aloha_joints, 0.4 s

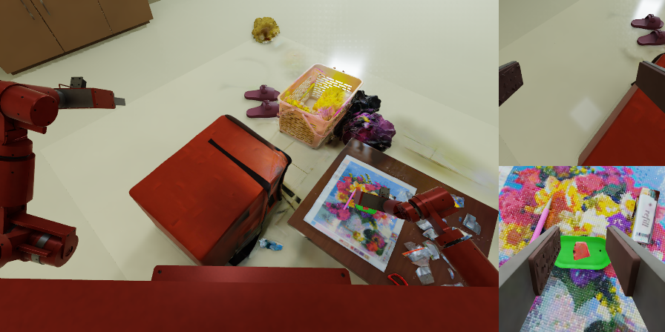R joints 118 -63 -120 -77 11 65 43, 521 -436 70, 53 -20 -82, -33 -94 2, 37. L joints -119 -82 107 -116 0 96 -20, 646 419 407, 75 2 -66, 3 -100 0, 94. Torso joints 229. Base. Camera 113 -5 841, 59 2 -81, 2 -100 -1
[-2.085, -1.439, 1.867, -2.018, -0.004, 1.668, -0.342, 1.00, 2.051, -1.104, -2.087, -1.344, 0.196, 1.139, 0.748, 0.39, 0.229, 0.000, 0.000, 0.000]

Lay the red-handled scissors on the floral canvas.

[-2.085, -1.439, 1.867, -2.018, -0.004, 1.668, -0.342, 1.00, 2.078, -0.957, -2.248, -1.456, 0.416, 1.161, 0.479, 0.39, 0.229, 0.000, 0.000, 0.000]
